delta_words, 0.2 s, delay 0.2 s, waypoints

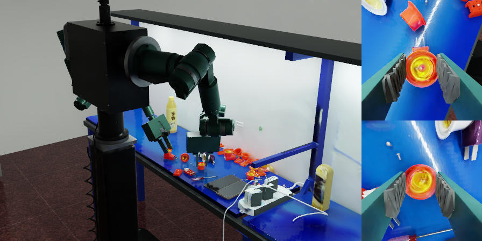R 97 880 1829, -3 98 21, 99 1 11, 36. L -63 859 1946, 46 85 -25, -48 0 -88, 36. Camera 911, 0 34 94, 100 0 0

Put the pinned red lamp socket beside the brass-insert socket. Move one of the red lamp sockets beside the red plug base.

R right 1 up 18 tipaway 0 open 16 L up 14 near 2 open 17
